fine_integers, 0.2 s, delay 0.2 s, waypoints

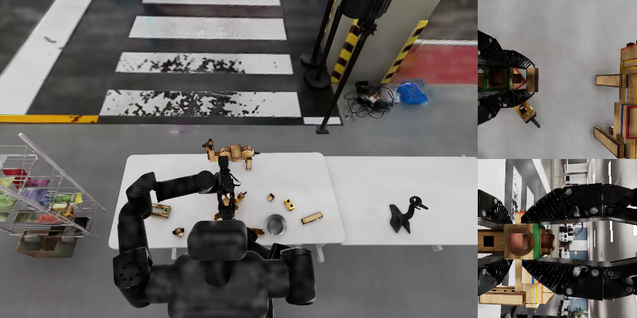R 509 -10 168, 100 5 0, 5 -100 0, 31. L 470 -11 228, 26 1 -96, 7 -100 0, 31. Camera -94 -38 1429, 53 -4 -85, -4 -100 2
50928,-984,16775,-21988,-576,-21885,3089,46961,-1149,22829,-31074,-1077,-4159,3095

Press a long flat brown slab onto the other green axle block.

50328,-959,16375,-22023,-821,-21839,1654,46928,-1262,22896,-31102,-1105,-4133,1602
